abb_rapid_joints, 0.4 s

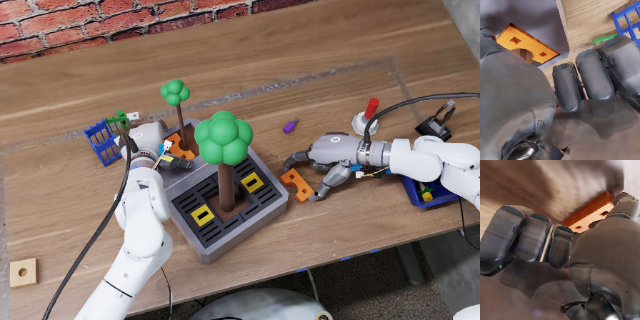R joints -39 -54 -35 -69 -23 49 11, 474 -205 9, -14 43 -89, -94 -33 -1, 74, tips -68 -124 232, -68 -216 232, -26 -148 133, -5 -150 127, 11 -158 120. L joints 34 32 46 -109 48 45 -27, 605 70 85, 7 -18 -98, 94 34 1, 92, tips -87 117 216, -88 225 214, -34 149 119, -15 153 120, 4 157 115. Camera 37 86 1112, 44 -13 -89, -29 -96 0
T_ROB_R: MoveAbsJ [-39.1,-54.0,-34.6,-69.1,-22.5,48.8,11.2], vmax, fine, tool0;
T_ROB_R: g_MoveTo 74.3;
T_ROB_R: Set_thumb [-68.3,-124.2,231.9];
T_ROB_R: Set_index [-68.2,-216.4,231.7];
T_ROB_R: Set_middle [-26.5,-147.9,132.9];
T_ROB_R: Set_ring [-5.1,-149.9,127.2];
T_ROB_R: Set_little [11.4,-158.2,120.5];
T_ROB_L: MoveAbsJ [34.2,32.1,45.7,-108.7,47.5,44.8,-27.1], vmax, fine, tool0;
T_ROB_L: g_MoveTo 91.7;
T_ROB_L: Set_thumb [-87.2,117.2,215.9];
T_ROB_L: Set_index [-88.4,224.9,214.5];
T_ROB_L: Set_middle [-33.6,148.7,119.5];
T_ROB_L: Set_ring [-14.5,153.3,119.7];
T_ROB_L: Set_little [3.9,157.2,114.5];

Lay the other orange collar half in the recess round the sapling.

T_ROB_R: MoveAbsJ [-37.3,-57.3,-32.8,-78.3,-15.0,42.0,20.1], vmax, fine, tool0;
T_ROB_R: g_MoveTo 31.8;
T_ROB_R: Set_thumb [-68.5,-123.7,231.9];
T_ROB_R: Set_index [-67.9,-215.8,231.9];
T_ROB_L: MoveAbsJ [37.1,37.7,38.1,-114.7,41.5,41.6,-27.2], vmax, fine, tool0;
T_ROB_L: g_MoveTo 75.3;
T_ROB_L: Set_thumb [-83.9,126.4,217.9];
T_ROB_L: Set_index [-84.3,215.4,217.0];
T_ROB_L: Set_middle [-33.6,148.7,119.4];
